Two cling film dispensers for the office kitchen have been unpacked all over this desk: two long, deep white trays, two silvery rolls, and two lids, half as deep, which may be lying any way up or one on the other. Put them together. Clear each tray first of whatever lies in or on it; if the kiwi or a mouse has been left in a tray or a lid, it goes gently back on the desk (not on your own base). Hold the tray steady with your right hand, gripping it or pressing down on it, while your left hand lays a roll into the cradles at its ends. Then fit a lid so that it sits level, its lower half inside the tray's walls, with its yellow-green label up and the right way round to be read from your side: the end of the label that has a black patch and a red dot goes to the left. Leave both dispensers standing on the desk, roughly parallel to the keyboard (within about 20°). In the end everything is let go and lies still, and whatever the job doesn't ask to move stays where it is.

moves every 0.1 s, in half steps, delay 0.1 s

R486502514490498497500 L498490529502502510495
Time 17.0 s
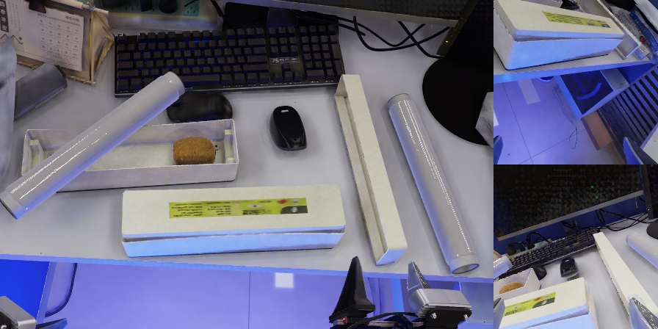C561 R556669309495500600594534505086 L460689286571533563569449449086

R469504526480494492500 L496482557501504519495
R463496533481494494500 L501462570508510521500
R458492535482494496500 L503460571511512519495
R456494538480494497500 L501466572510512520495
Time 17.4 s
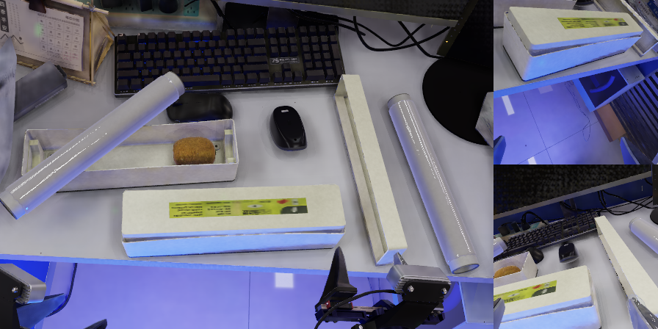C561 R550672315492516598596528503086 L459686298566544560575458449080

R456496538480494497500 L499472573508512521500
R453500541479494495500 L499474573506512521494
R452504543478494493500 L499478571506512521495
R452506542478494493500 L498482569505512519500
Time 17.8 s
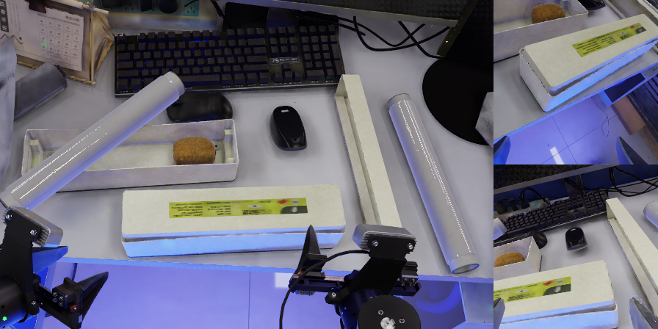C561 R541673324490532594597523503086 L458682313562553558577470444073

R452508543478494493500 L497486567503512520494
R450510544476494492500 L496486570503512520494
R450510544476494492500 L495486568503512518500
R450512544476494492500 L495488568503510518495
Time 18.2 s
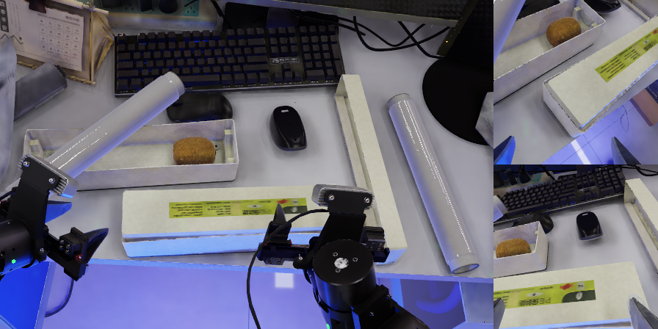C561 R532675331488545589598519504086 L457680325559559556577479440068

R449514547476494492500 L495490568503510518500
R450514544476494492500 L494492569501510521500
R451514546476494492495 L490496570501510521500
R451516546475494490495 L490498570501510521500
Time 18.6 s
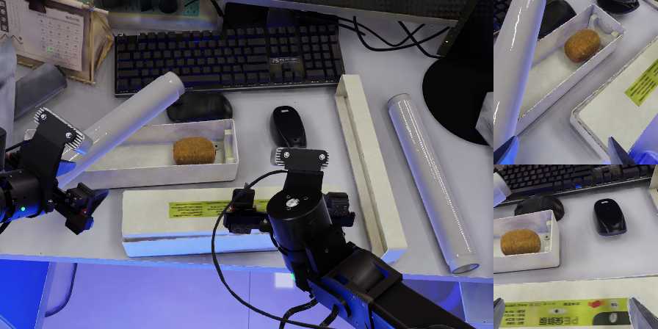C561 R522678341487559580599514505085 L456678340555565553576488436064

R451518546475494490500 L490500570501510521500
R452518543475494490500 L492506569501510521500
R452520543473494491500 L492512569501510521500
R454518543475494490500 L490516566501510521500
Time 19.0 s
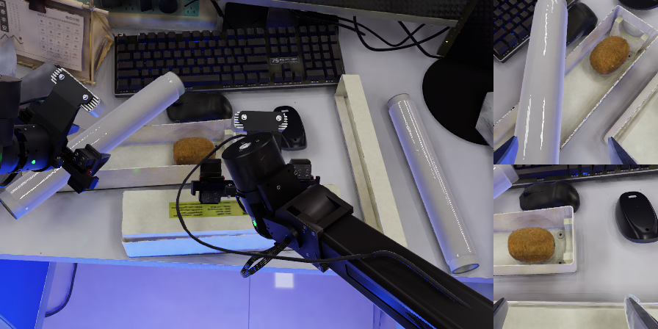C561 R510682352488573567599508508082 L455679356548572550572500431064

R453522541474494488500 L492508537500506513500
R455524540474494488500 L495500510500504506500
R460524536475494490500 L497494499
R477516519482496492500 L498494501
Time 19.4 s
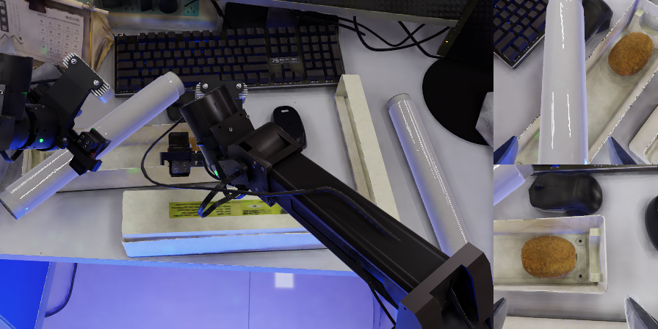C561 R501686360490582557599504510082 L454680361545575549570504429064

R483514513485496493500
R484512514487496494500 L498496501
R484514514487496494500
R489512511489498493500 L497496499
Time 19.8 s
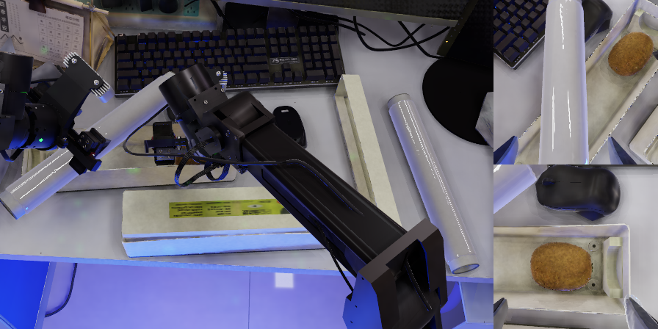C561 R495690365492588548599502513082 L454680361545575549570504429064

R491508510492498495500
R494506507492498496500
R496506506492498496500
R496506506492498496500
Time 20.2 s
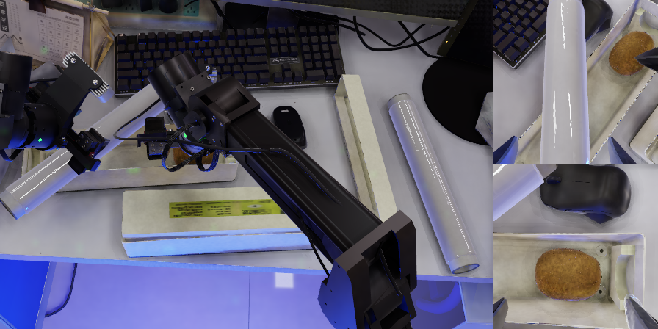C561 R493692367494590544599501514082 L454680361545575549570504429064

R496506506494498496500
R497506503495498498500
hold
hold
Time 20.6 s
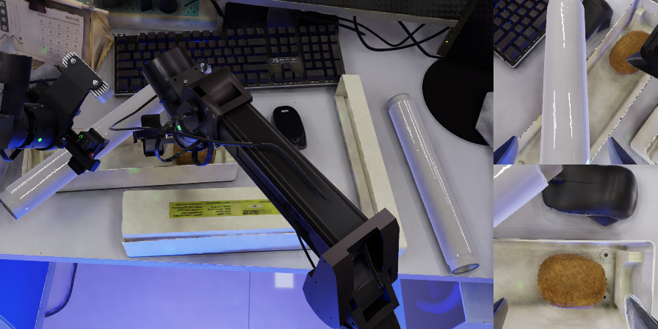C561 R492694368494591541599500514082 L454680361545575549570504429064

R504496499
R502496499
R502496499
R502496499
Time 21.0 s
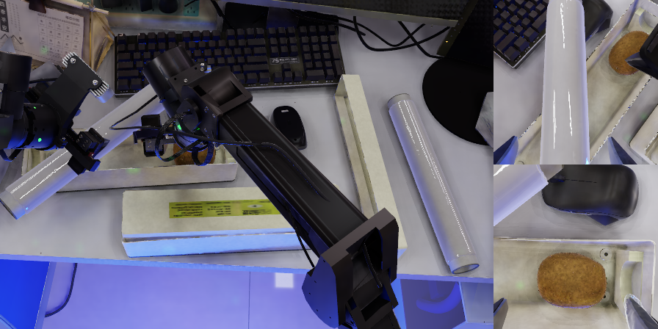C561 R492693368494591541599500514082 L454680361545575549570504429064

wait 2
R501526508 L505518507501498497500
R499556515 L507534512
R498558518 L507538512
R497548516 L507542512
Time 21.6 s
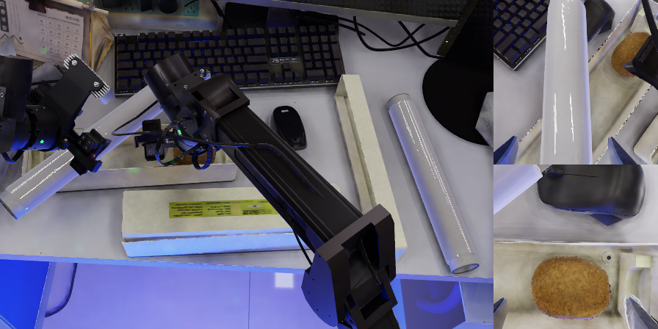C561 R492700369495592540599499515082 L454683362546574550570505429064

R496538512 L507546512
R497532510 L506542511
R496526506 L507532506
R498512505 L504518505
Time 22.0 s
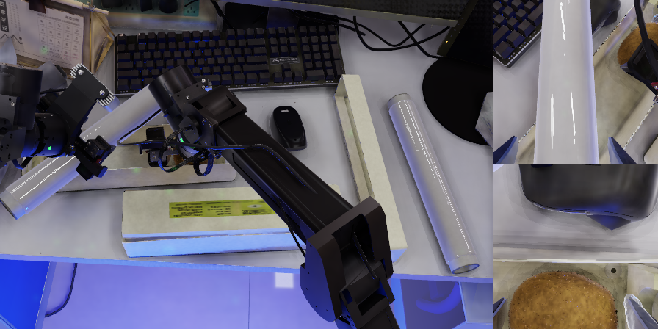C561 R493707371495591540599499514082 L455690364546574550570504429064

R499504503 L503512501
R498502501500500500462 L502510499497498499460
R500500500500500500462 L502510499497498499460
R501500502500500500476 L502510499497498499460
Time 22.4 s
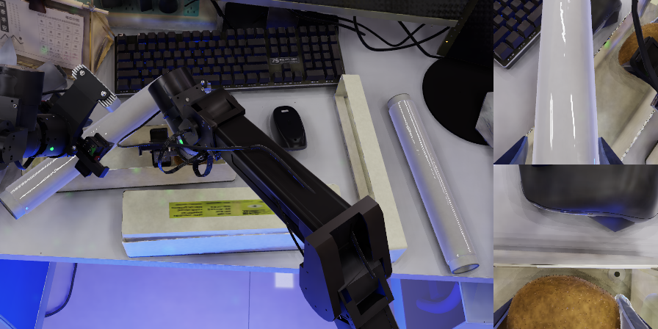C561 R492708371495591540599500514066 L455690364546573550570504429046

R501502502500500500480 L500510500498498501460
R500500500500500500481 L500510500498498501460
R500500500500500500481 L500510500498498501460
R500498500 L500506500
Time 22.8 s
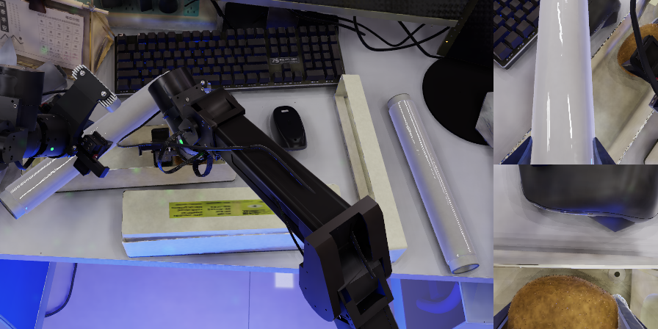C561 R492708371495591540599499514064 L456690364546573550570504429041

R500494500 L500504500
R500480500 L500488500
R500466500 L500474500
R501438502 L500450500
R502416499 L501430502
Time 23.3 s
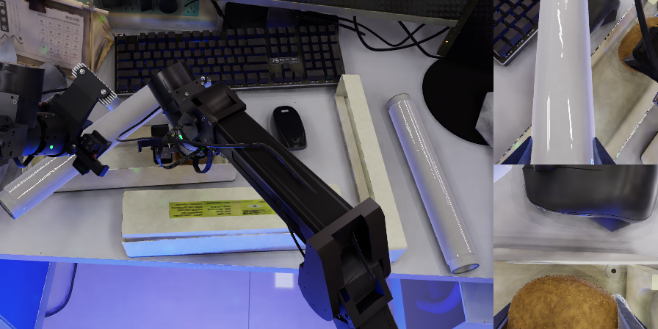C561 R492704371495592540599499514064 L455688363546575548570503429041

R503428497 L501444504
R504454494502500499490 L501472502
R504478494 L502494499
R501478497 L503494501
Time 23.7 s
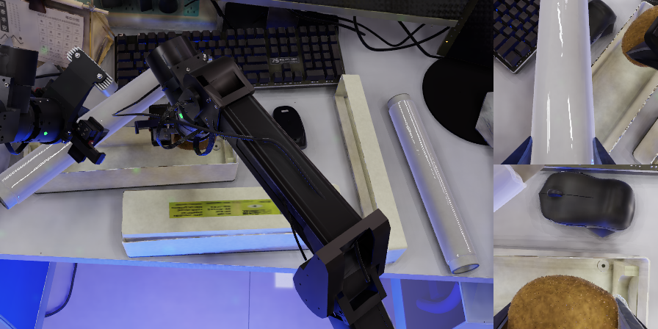C561 R493692371494591541599500514064 L455681364546575548571503429041

R500474500 L501492504
R500480500504500500490 L501492504
R500482500 L501492504
R499474503 L501492504
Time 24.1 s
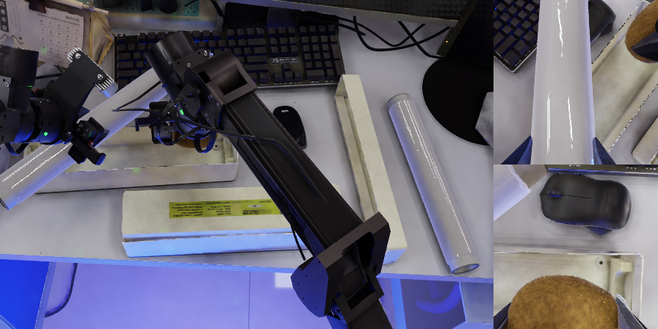C561 R493690371494591540599500514064 L455681363546575548570503429041

R499470503505500502490 L501492504
R502488499 L501492504
L501492504
R498496501 L501494504
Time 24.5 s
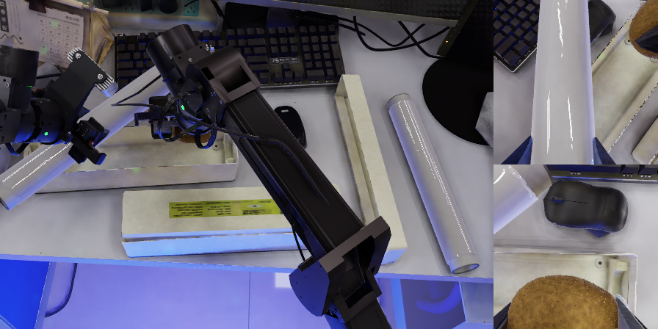C561 R493687371493591542599501514063 L455681364546575549571503429041

R498496501 L501496502
R498496501 L501496502
R498496501
R498496501
R499496503
R499496503
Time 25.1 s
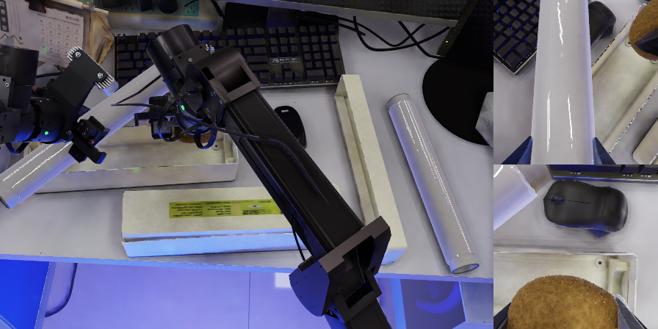C561 R493687371493591542599501514063 L455681364546574549571503429041

R498494501
R500494500
R499494503
R497490503
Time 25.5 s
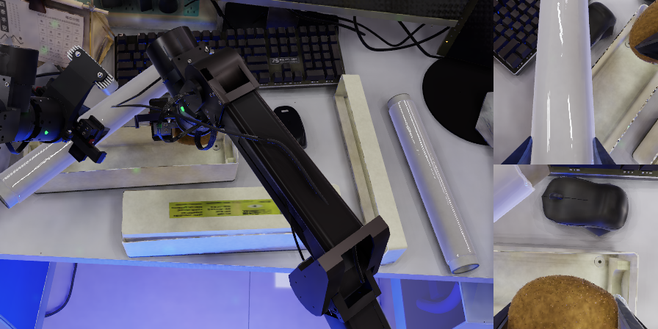C561 R493688371494591541599500514063 L455680364546574549571503429041

R497486503
R498494501
R498494501
R499494503
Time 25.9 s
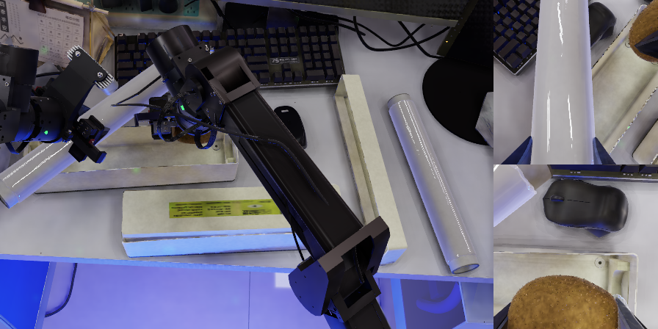C561 R493687371494591541599500514063 L455680364546574549571503429041

R499490503
R499490503
R530488500497500499490 L504500500500512500490
R559486497493502498490 L507500502498524501490
R568480498494502500490 L512504498496530501490
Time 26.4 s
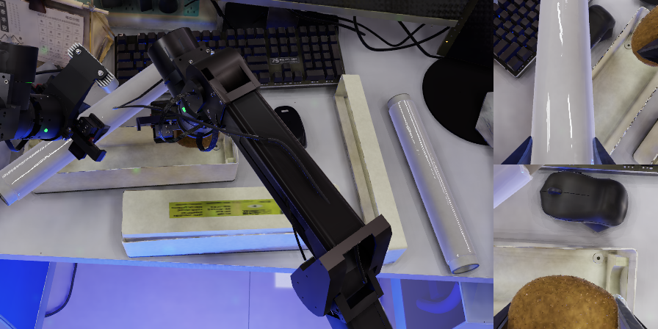C561 R495688370494592538599500515063 L456679365547574549568504427041

R572478503496504500490 L510514492493532503490
R570486499494502500490 L513512489493534503490
R562492494492500501490 L513510489492532501490
R562498494492500501490 L513512489492532501490
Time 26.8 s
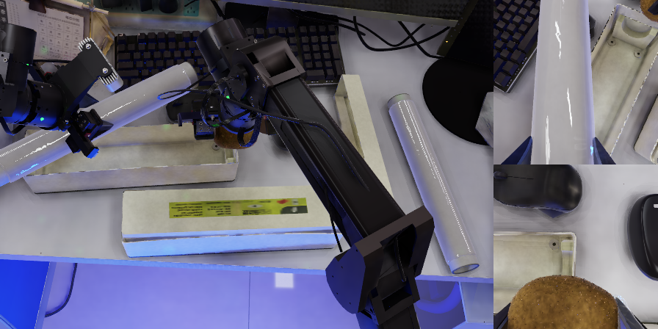C561 R510688369497595531599499512063 L458678366554575539554504416041

R566502494491500499490 L512514487492534501490
R564504495493500498490 L511514485492534501490
R564510493491500499490 L513516482494534500490
R564514493491500499490 L515518482494534500490
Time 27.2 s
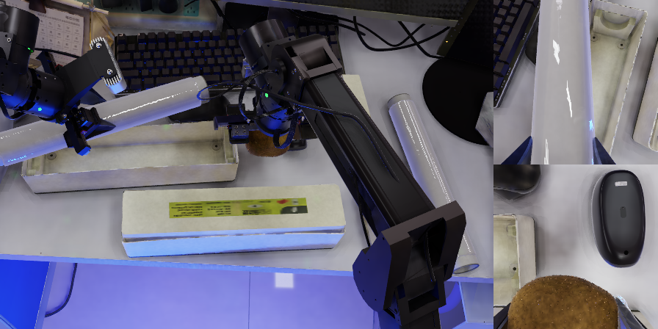C561 R523691367499597524599499511063 L460679366558577527538504407041

R557518494491500499490 L513518482491532499490
R551528494491500499490 L513522482491534499490
R547538493491500499490 L512526481491534499490
R540540493491500499490 L511526479489532500490
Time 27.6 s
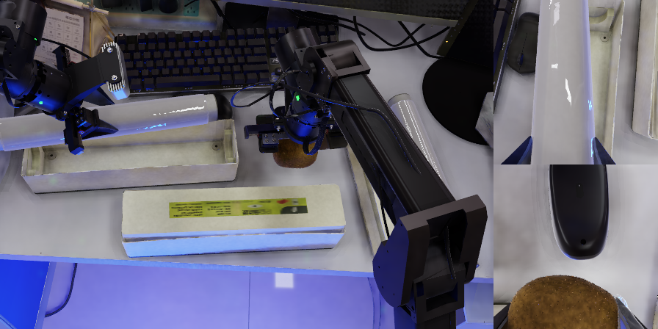C561 R534697365500599515599498510063 L462681367560578515519504402041

R522540496 L508518480490520497490
R504546500 L506512481492510495490
R497540503 L507504485493506494490
R494526507 L506504487493504494490
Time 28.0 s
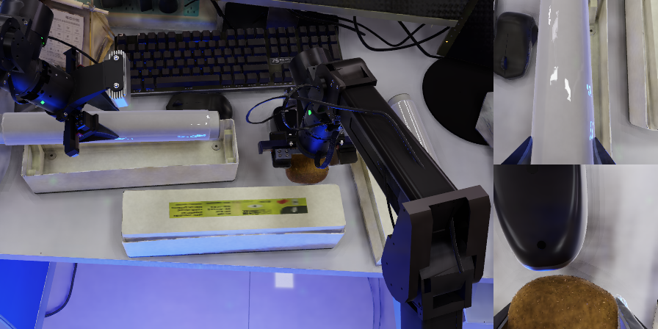C561 R540707364501599511600498509063 L462683366561579508509503400041

R496516506 L506506487492502495490
R496514501 L506506487492502495490
R496508501 L506506487492502495490
R498504501 L504506488492502495490
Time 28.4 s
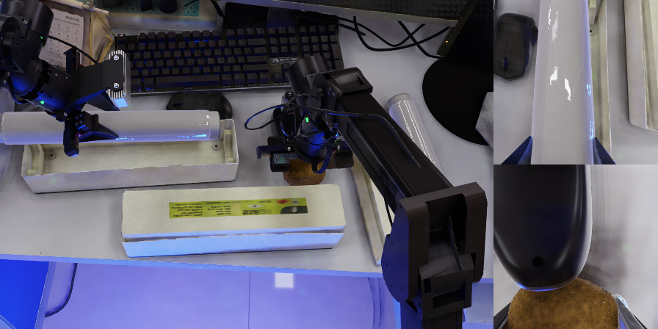C561 R539710365501599513600498510063 L462683366561579508509503400041

R498502501501500502524 L504506488492502495490
R496502501501500502524 L506506487492502495490
R498502501500500500517 L506506487492502495490
L506506487493502494490
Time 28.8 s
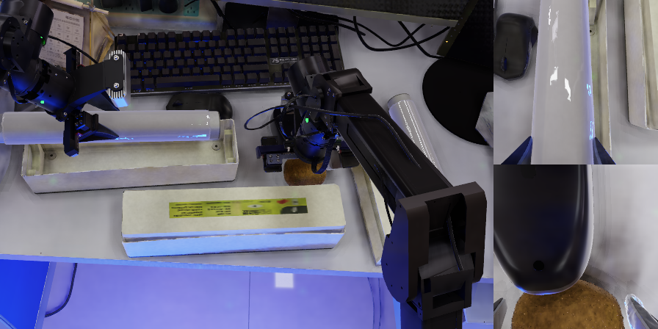C561 R539711365500599513600499510084 L462683366561579508509503400041

L504506488494502496490
L504506488494502496490
L504500488494502496490
L504500488494502496490
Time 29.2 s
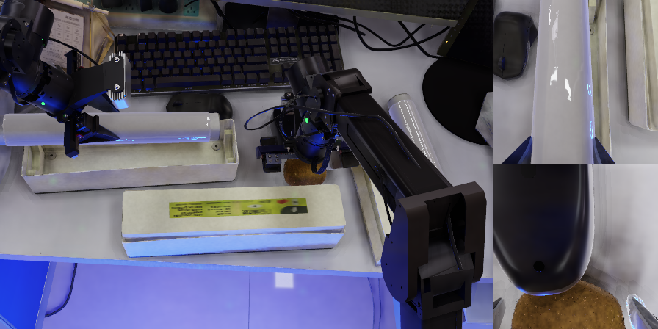C561 R539711365500599513600499510085 L462684366561579507509502400041

L504500488494502496490
L502500489494502496490
L502500489494502496490
R499496498 L504500488494502496490
R499492498 L504502488494502496490
R499472498 L502502489494502496490
R501456497 L502502489494502496490
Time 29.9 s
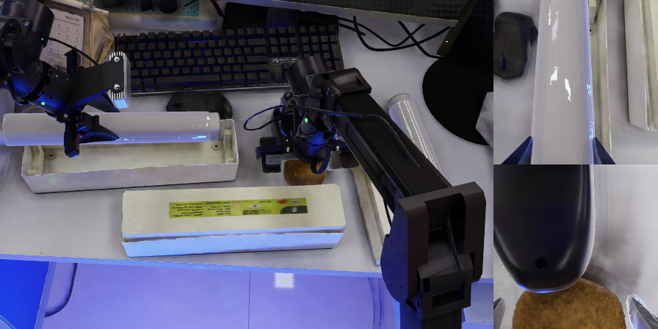C561 R539709365500599512599498510085 L462684366561579507509503400041

R501464497 L504502488494502496490
R500466496 L504502488494502496490
R500466496 L504502488494502496490
R500464496 L504500488494502496490
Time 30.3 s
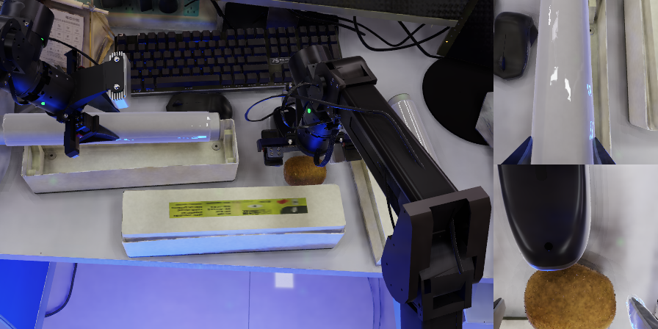C561 R539704364501599512599498510085 L462684366561579507509503400041

R501468497 L502502489494502496490
R501474497 L503500490494502496490
R501478497 L505500490494502496490
R501478497 L505500490494502496490
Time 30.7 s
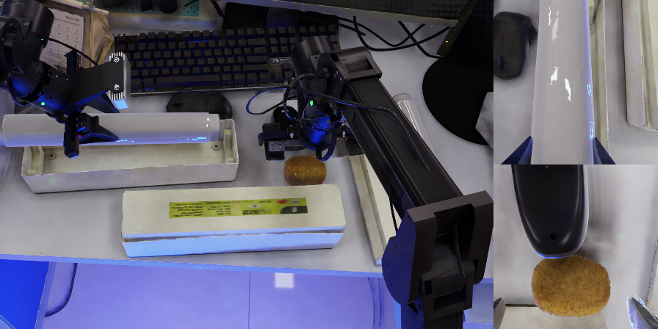C561 R539700364501599512599498510085 L462683365561579507509502400041

R502476499 L503504490494502496490
R501478497 L504504492496502495490
R501484497 L504504492496502495490
R502488499 L504502492
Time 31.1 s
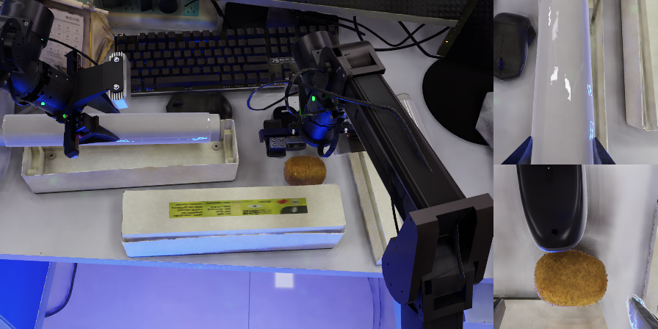C561 R539697364501599512599498510085 L462684365561579506509501400041

R500490500 L504500494
R500492500 L504500494
R500492500 L504500492
R500492500 L504500492
R500494500 L504500492
R500494500 L504500492
R500492500 L504500494
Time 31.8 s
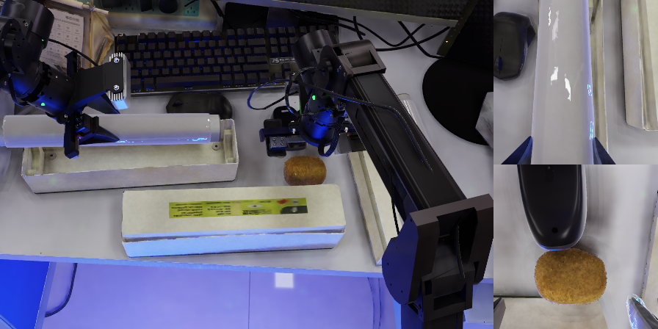C561 R539697364501599512599498510085 L463684365562579506508501400041

R500494500 L502500495
R500494500 L502500495
R500492500 L502500495
R500492500 L502500495
R500494500 L502500495
R500494500 L500500496
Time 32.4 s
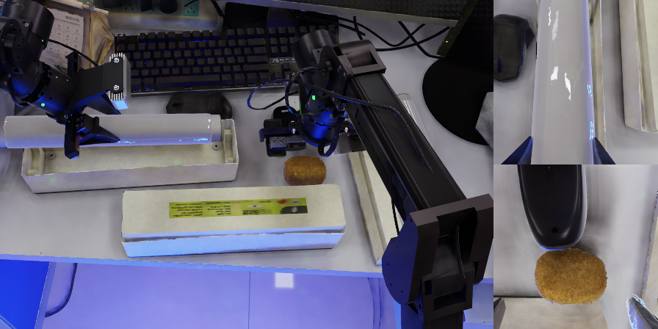C561 R539697364501599512599498510085 L463683365562578506508501400041

R500492500 L500502496
R500492500 L500502496
R500494500 L500502496
R500494500
R500494500
R500492500
R489488506505484507500
R480486510508470510500
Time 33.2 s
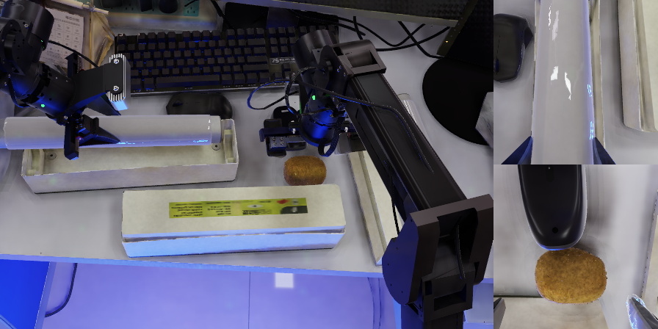C561 R539696364500599512599498512085 L463684365562578505508500400041

R471484515511460513494
R469484514514458514494
R469486514514456514493
R467486514514456514500
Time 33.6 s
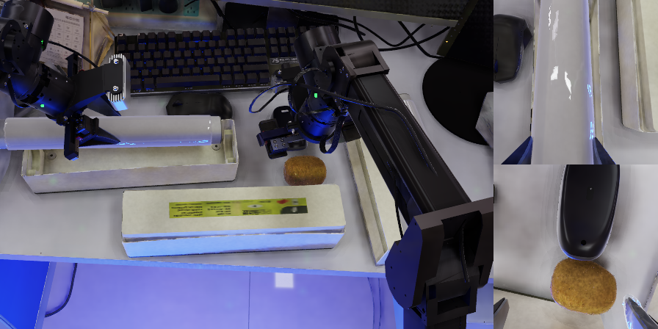C561 R534695366491598517594503533080 L463684364563578505508500400041

R467488514514456514495
R468488512514456514500
R467486510514456516494
R466486511514456516500
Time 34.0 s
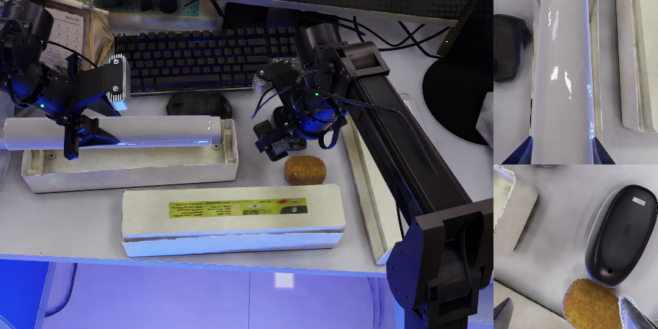C561 R528693367478596520582507558073 L463684364563578505508500400041

R466486511514456516495
R467486510514456516500
R467490510514456516495
R467494508514456516500
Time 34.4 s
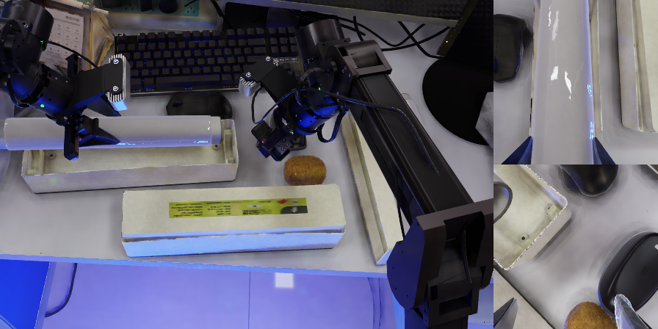C561 R521691368464591519560507580067 L463684364563578505508500400041

R466492506514456516495
R468492506514456516500
R467494504514456516500
R468496501514456516500
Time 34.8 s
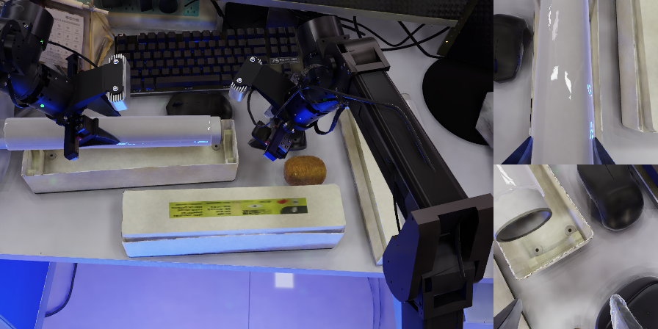C561 R516689369453587517540504592062 L463684364563578505508500400041

R468498499513458517500
R471500498513462517500
R480500497509472514500
R482502498507478512500
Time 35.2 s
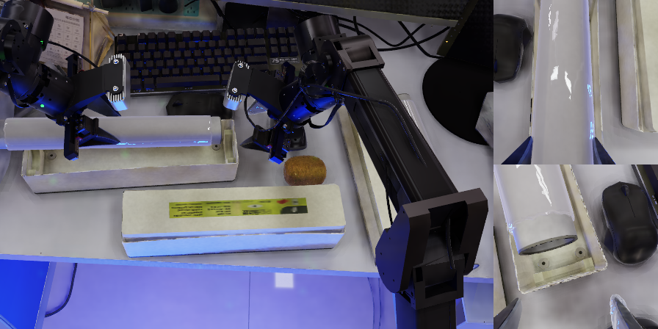C561 R512690369443582511517499599062 L463684364563578505508500400041

R483504500506478511500
R482506498506478511500
R483506496506478511500
R486502497504484509500
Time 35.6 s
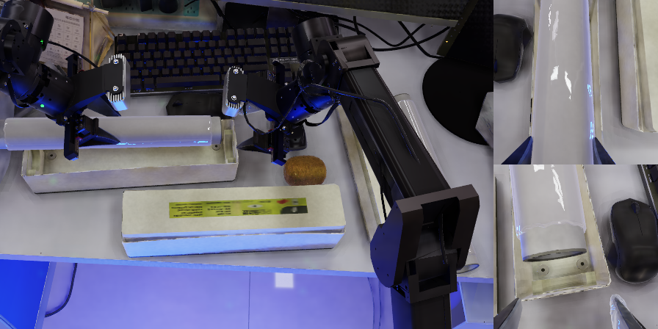C561 R510691368439579507504494600062 L463684364563578505508500400041

R490500497501492508500
R493498498500496506500
R493496498500498506500
R495494498500498506500
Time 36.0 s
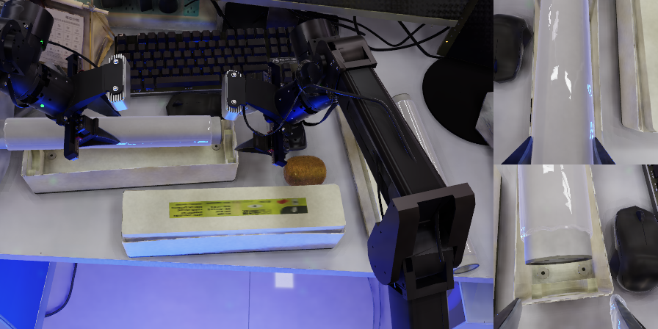C561 R509692368438578506500493600062 L463684364563578505508500400041

R495494498498498505500
R495492498500498506500
R495494498500498506500
R495496498
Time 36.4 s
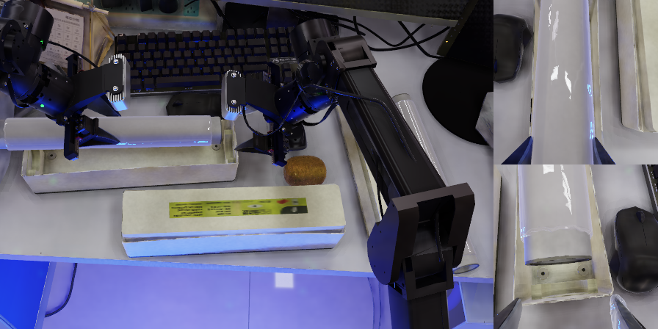C561 R509692368438578505500493600062 L463684364563578505508500400041

R494490500
R496490500
R496490500
R496490500
R496490500
R478500498499500509500 L507502502
R459512498500498511500 L511504502
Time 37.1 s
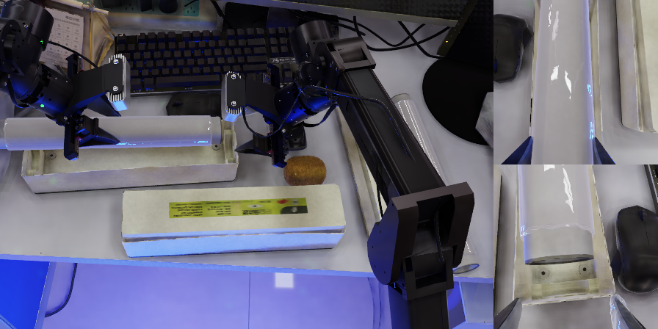C561 R508693368437577505500493600062 L463684364563578505508500400041

R468520501499500509500 L514506503
R480524499500500506500 L517508504499498503490
R497528497496502501500 L518516504
R504522499497502497500 L517526506
